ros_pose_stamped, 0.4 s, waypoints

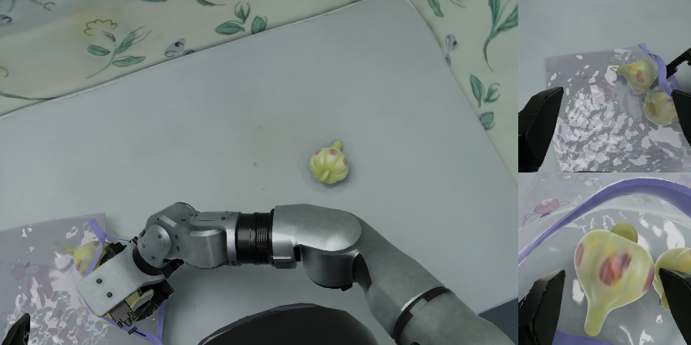R 219 177 45, -18 65 -74, 94 34 7, 66. L 217 290 176, 75 -28 -60, -32 -95 5, 82. Camera 109 9 713, 30 -11 -95, -33 -94 0
right_pose: {position: {x: 0.2185, y: 0.1771, z: 0.0451}, orientation: {x: -0.526, y: -0.770, z: -0.234, w: 0.276}}
right_gripper: {position: 0.0664}
left_pose: {position: {x: 0.2168, y: 0.2899, z: 0.1758}, orientation: {x: 0.886, y: -0.132, z: 0.435, w: 0.095}}
left_gripper: {position: 0.0818}

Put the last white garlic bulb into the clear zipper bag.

right_pose: {position: {x: 0.2242, y: 0.1299, z: 0.0881}, orientation: {x: -0.534, y: -0.748, z: -0.242, w: 0.311}}
right_gripper: {position: 0.0748}
left_pose: {position: {x: 0.2169, y: 0.2899, z: 0.1760}, orientation: {x: 0.886, y: -0.132, z: 0.435, w: 0.095}}
